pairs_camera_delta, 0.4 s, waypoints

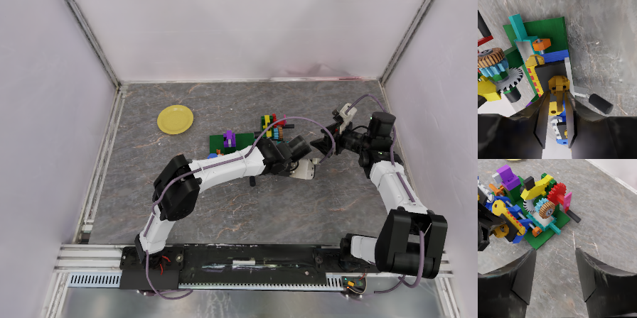R 253 -72 914, -71 -39 58, 65 -67 35, 56. L 105 10 968, 21 1 98, -13 99 1, 20. Camera 962, -3 -48 -88

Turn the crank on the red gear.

R: rotation rx=+0.0 ry=+0.1 rz=-0.1 grip=-1 | L: position x=+7 y=+2 z=-7 rotation rx=+0.3 ry=+1.7 rz=-1.2 grip=+1
